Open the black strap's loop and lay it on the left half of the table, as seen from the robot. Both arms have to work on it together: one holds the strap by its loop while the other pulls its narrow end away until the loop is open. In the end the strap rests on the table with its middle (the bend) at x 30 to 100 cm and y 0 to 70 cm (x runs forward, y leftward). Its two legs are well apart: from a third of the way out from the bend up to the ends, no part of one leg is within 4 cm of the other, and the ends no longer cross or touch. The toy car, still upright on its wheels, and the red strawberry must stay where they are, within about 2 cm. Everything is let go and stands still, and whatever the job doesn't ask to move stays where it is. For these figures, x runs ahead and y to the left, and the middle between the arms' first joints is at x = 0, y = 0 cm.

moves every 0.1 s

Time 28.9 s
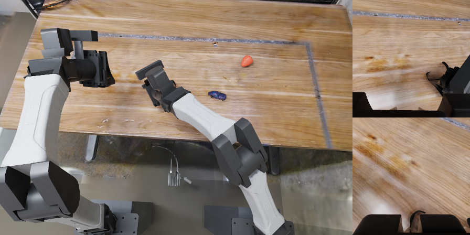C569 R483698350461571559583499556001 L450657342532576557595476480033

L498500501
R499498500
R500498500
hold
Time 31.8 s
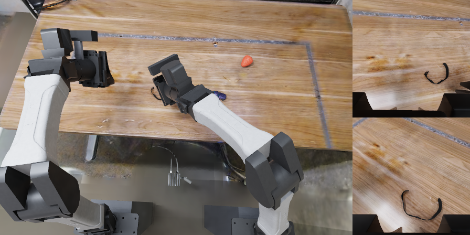C569 R495680342460570559584501554027 L449657342530576557595477480033

R505488493
R504488495
R502491497
R501496498
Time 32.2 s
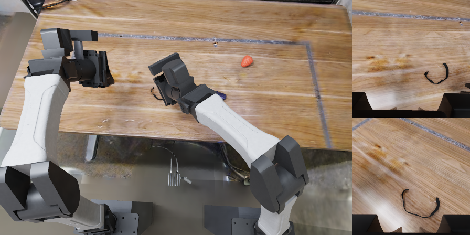C569 R496676341460570560583500555027 L449657342530576557595477480033

R501502499
R500504498
R500503499
R499502500
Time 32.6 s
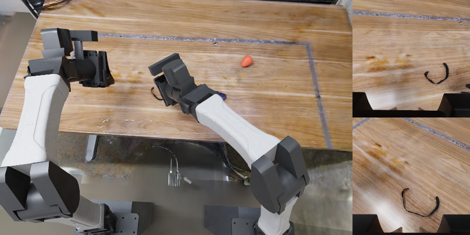C569 R496676340460570559583500556027 L449657342530576557595477480033

hold
hold
hold
hold
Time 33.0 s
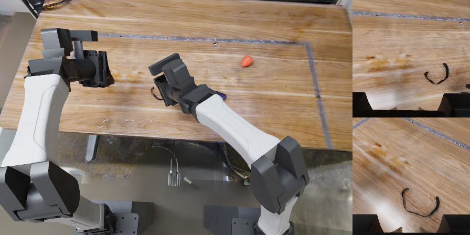C569 R496676340460570559583500556027 L449657342530576557595477480033

hold
hold
hold
hold
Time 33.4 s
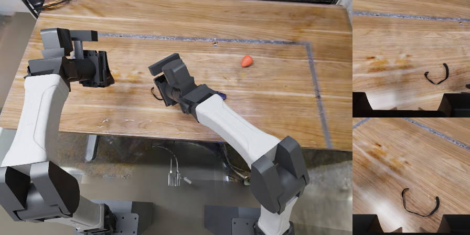C569 R496676340460570559583500556027 L449657342530576557595477480033

hold
hold
hold
hold
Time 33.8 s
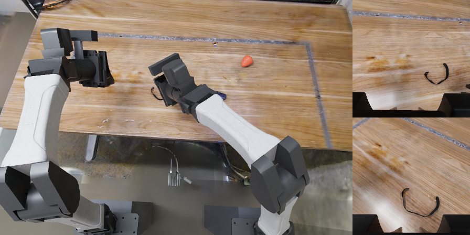C569 R496676340460570559583500556027 L449657342530576557595477480033

done
